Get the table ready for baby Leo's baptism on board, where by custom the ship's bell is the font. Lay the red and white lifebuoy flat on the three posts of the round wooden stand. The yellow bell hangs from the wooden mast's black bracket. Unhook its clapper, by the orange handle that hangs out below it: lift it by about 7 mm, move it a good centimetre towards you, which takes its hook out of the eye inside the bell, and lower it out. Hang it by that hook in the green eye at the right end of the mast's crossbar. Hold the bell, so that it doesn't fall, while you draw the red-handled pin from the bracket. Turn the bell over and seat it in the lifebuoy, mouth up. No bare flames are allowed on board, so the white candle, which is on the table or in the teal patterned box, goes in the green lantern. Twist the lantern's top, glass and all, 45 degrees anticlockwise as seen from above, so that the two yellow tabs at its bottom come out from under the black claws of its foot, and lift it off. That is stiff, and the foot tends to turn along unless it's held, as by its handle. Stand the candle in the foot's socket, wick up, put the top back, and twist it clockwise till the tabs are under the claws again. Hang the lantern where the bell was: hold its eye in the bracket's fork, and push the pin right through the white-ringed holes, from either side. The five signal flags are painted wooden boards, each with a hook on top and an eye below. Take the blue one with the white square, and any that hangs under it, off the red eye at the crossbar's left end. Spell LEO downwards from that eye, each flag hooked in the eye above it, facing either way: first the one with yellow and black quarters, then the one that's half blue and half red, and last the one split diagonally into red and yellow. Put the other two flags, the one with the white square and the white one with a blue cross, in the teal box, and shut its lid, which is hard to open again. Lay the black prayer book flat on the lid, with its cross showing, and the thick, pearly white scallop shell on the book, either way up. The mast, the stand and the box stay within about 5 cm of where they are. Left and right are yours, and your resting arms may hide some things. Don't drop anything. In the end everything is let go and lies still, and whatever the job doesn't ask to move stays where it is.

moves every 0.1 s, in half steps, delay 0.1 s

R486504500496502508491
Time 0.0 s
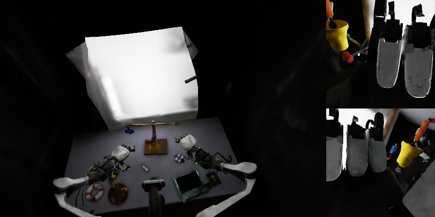C549 R529763388433574495543533416094 L443771374564577508520474594093

R470506498489506517491
R452510496481508525481
R438512493478508532484
R431512493478508532476
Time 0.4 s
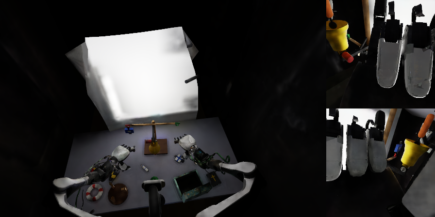C549 R526764387427568492537531412084 L443771374564577508520474594093

R430514492476508533483
R427510491476508533477
R428508490475508531485
R427504491476508533491
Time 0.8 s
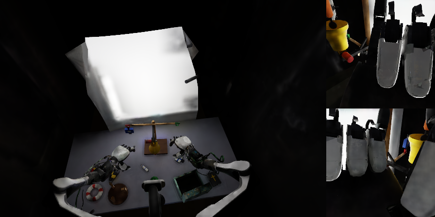C549 R513766387412547489523521405054 L443771374564577508520474594093

R431504491477508530500
R451504492484504520500
R458500492488502518500
R462500494488504518500
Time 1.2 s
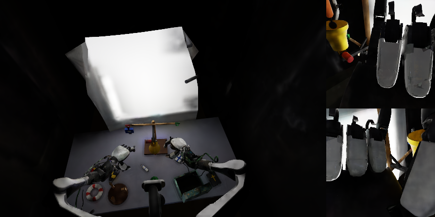C549 R503767385405530488516512402049 L443771374564577508520474594093

R463498496488504515500
R465500494489502512500
R473498496492502510500
R481498496494502509500
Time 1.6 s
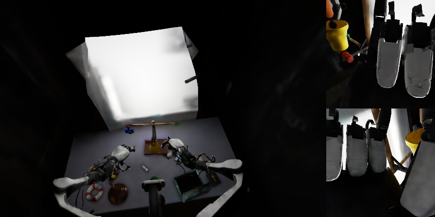C549 R498767385403521489512506401049 L443771374564577508520474594093

R481496496494502509500
R479498497494502509500
R479498497494502509500
R481498496494502509500
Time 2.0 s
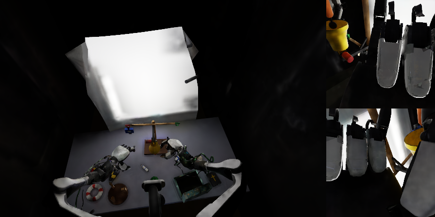C549 R495767385402516490511502401049 L443771374564577508520474594093

R485498496497500507500
R492498498
R494498499
R497498499
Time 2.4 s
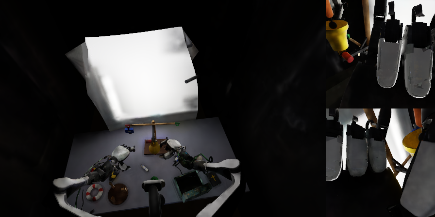C549 R493767384401512490510500401049 L443771374564577508520474594093

R496498498
R496498498
hold
R487500499
R476500497
R462500494
R454500492
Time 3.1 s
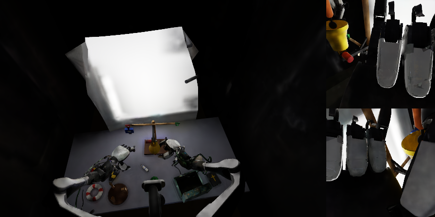C549 R491767384401513490510501400049 L443771374564577508520474594093

R455500494
R460500493
R475500495498500501460
R489498498498502501460
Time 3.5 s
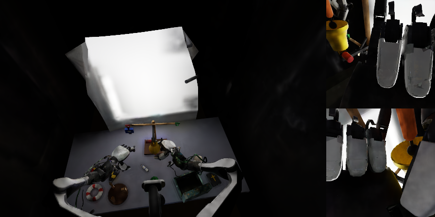C549 R484767383401512490510500401043 L443771374564577508520474594093

R497498499500500500467
R500498500500500500488
R500498500500500500488
R500498500501500502488
R500492500
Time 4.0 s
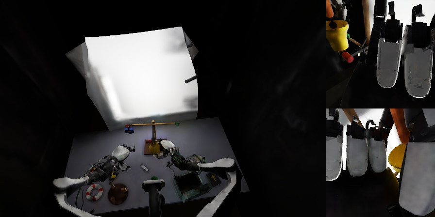C549 R483767383401512490510500401017 L443771374564577508520474594093

R502488499
R501486497
R502486499
R503490498
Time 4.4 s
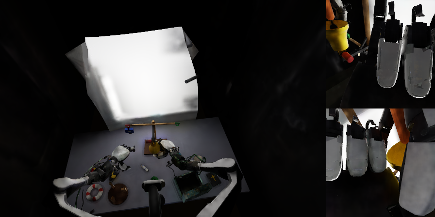C549 R483766383401512490510501401017 L443771374564577508520474594093

R504496495
R502500489
R503502483499500498490
R502502482
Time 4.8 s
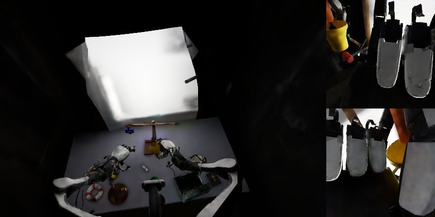C549 R483765382401512490510500400017 L443771374564577508520474594093

R501500483
R501506490
R499512496
R499528498
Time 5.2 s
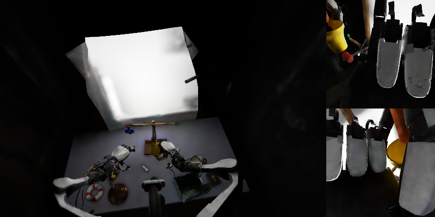C549 R484765379401512490510500400017 L443771374564577508520474594093

R501538497
R501536497
R501538494
R503544491495498496490
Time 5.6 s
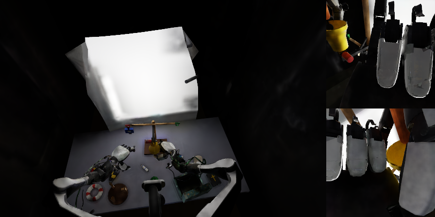C549 R483767381401509492509503400016 L443771374564577508520474594093

R506548487494498494490
R508554483493498493490
R509558477492496491490
R509562474489496488490
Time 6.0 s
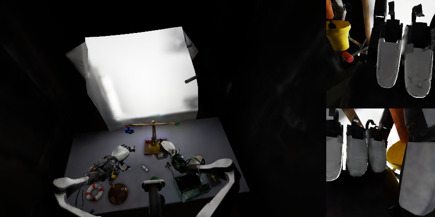C549 R482767383400506493507506400016 L443771374564577508520474594093

R511568473488496486490
R510568472487494487490
R511568469486494486490
R514568467484494484490
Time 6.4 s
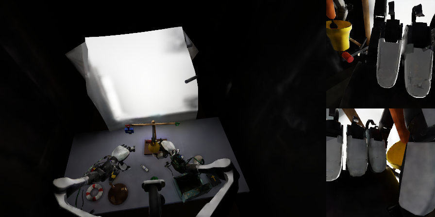C549 R482767384400504494506509401016 L443771374564577508520474594093

R513566465484494484490
R513566465484494484490
R513566465484494484490
R512566463484494484490
R512566463484494484490
R512566463484492484490
R511558466484492484490
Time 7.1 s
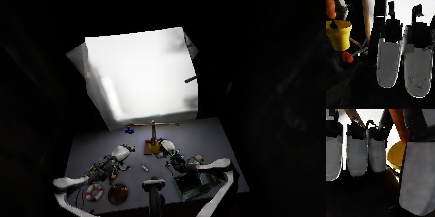C549 R482767385400504495506509401016 L443771374564577508520474594093

R511550469484492484490
R511540473486494486490
R510532479486494486490
R508524483487494487490
R507514488489494491490
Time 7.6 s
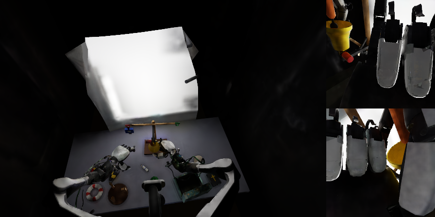C549 R483767384400507493507506400016 L443771374564577508520474594093

R506508491492496491490
R504502492493496493490
R502496492495496496490
R504492495
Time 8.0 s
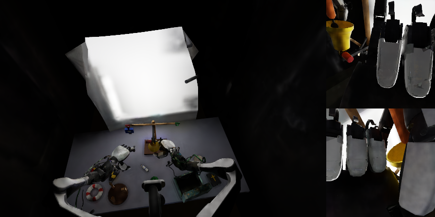C549 R483767384401511492509502400016 L443771374564577508520474594093

R503492498
R502492496
R501494497
R500496500
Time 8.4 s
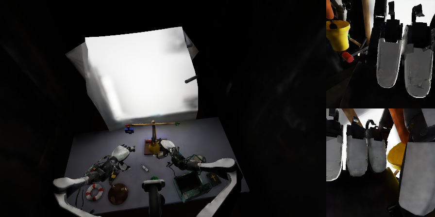C549 R483767383401512489511500401016 L443771374564577508520474594093

hold
hold
R500494500
R500492500
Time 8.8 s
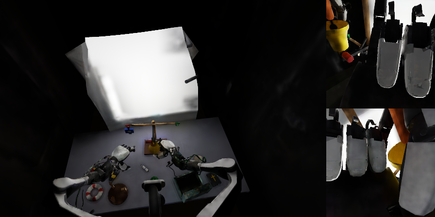C549 R483766383401512490511500401016 L443771374564577508520474594093

R502494499
R504498495
R503502491
R503504491
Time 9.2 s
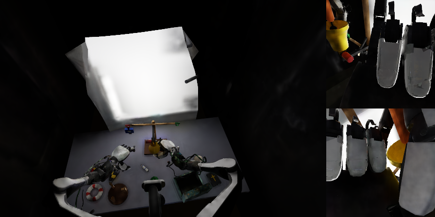C549 R483765382401512490510500401016 L443771374564577508520474594093

R502502492
R502502492
R502500492
R502500492
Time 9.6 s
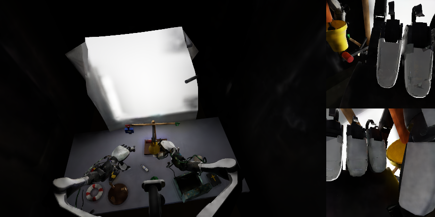C549 R483765381401512490510500401016 L443771374564577508520474594093

R502500492
R502500492
R501500494
hold
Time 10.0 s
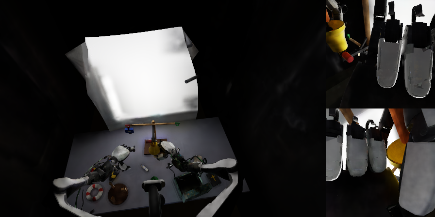C549 R483765380401512490510500401016 L443771374564577508520474594093

hold
hold
R499504496
R497504492
R498510497
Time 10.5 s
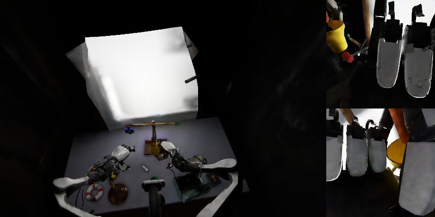C549 R484765379401512490510500401016 L443771374564577508520474594093

R498514501
R500516500
R500516500
R499518498
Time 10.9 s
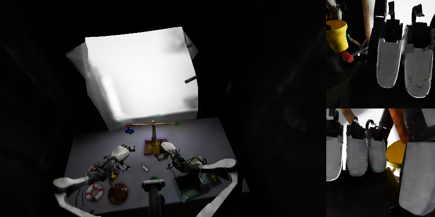C549 R484767379401512490510501401016 L443771374564577508520474594093

R498520501
R498516501
R498516501
R498516501
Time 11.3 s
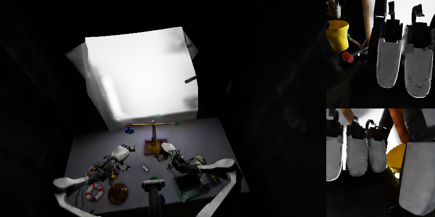C549 R484769379401512490510500401016 L443771374564577508520474594093

R499516498
R499516498
R497516499
R498514501
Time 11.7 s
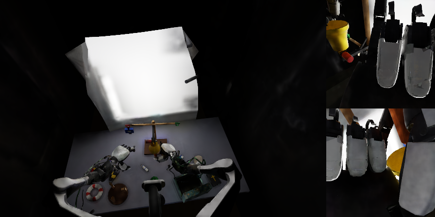C549 R484772379401512490510501401016 L443771374564577508520474594093

R500516500
R500516500
R500516500
R498516501
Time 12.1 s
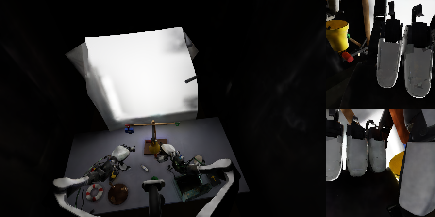C549 R484774380401512490510500401016 L443771374564577508520474594093

R497516499
R497516499
R499510498
R500506500
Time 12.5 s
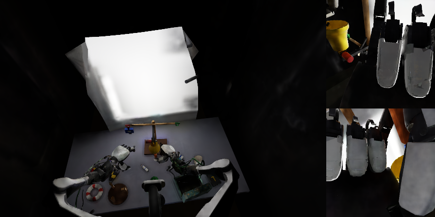C549 R484776380401512490510500401016 L443771374564577508520474594093

hold
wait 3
R522502504496504498490
R547500509495508496490
R565494519494512494490
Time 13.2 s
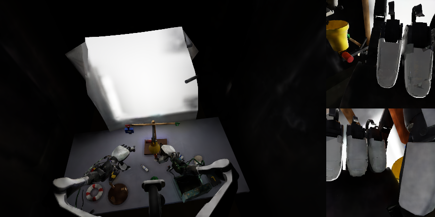C549 R485777380401512490510499400016 L443771374564577508520474594093

R578488534496516493490
R571484534498514494490
R567464547502514496490
R564444556503516498490
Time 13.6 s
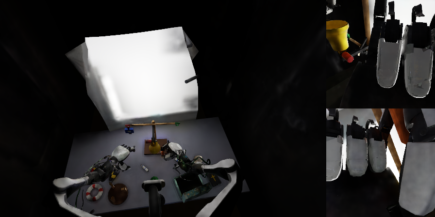C549 R497776385401516499501496400016 L443771374564577508520474594093

R562422560506516501490
R559406559508516504490
R561404548506516508490
R563402540505518511490
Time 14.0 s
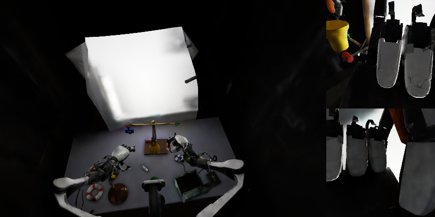C549 R507763395401514508491498400016 L443771374564577508520474594093

R563412533502516511490
R563420530499514510490
R544448523499510506490
R525472519501506502490
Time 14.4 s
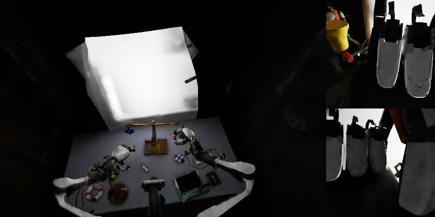C549 R517748401402508518482497402016 L443771374564577508520474594093

R511488517
R502494513
R498496508
R499496506
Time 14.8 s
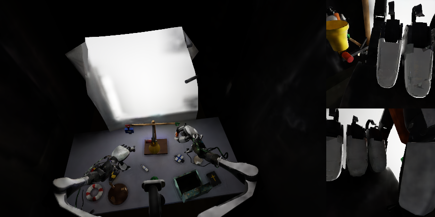C549 R520746403402507519481497402016 L443771374564577508520474594093

hold
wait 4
R502500506
R502500513
R501500512
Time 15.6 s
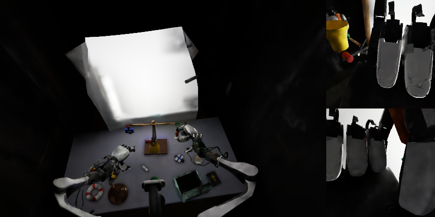C549 R520746404402507519481497402016 L443771374564577508520474594093

R499500510
R498500508
R497500509
R494500509
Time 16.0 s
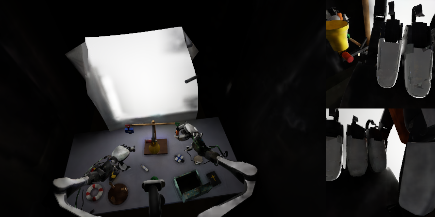C549 R520745406402507519480497402016 L443771374564577508520474594093

R491500508
R492500506
R497500507499494503490
R503502508498488501490
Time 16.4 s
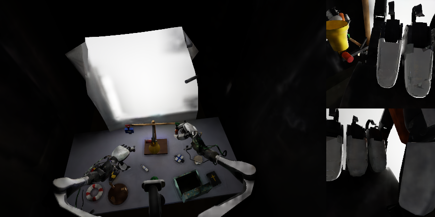C549 R519745407402507519480498402016 L443771374564577508520474594093

R508510509499482496490
R511512509499480496490
R510516508501478494490
R511520505501476494490
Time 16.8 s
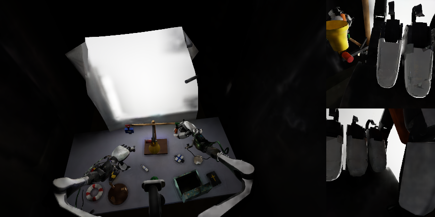C549 R518745408400504506494496400016 L443771374564577508520474594093

R508520504501486494490
R509520506503496493490
R502512503
R502512499
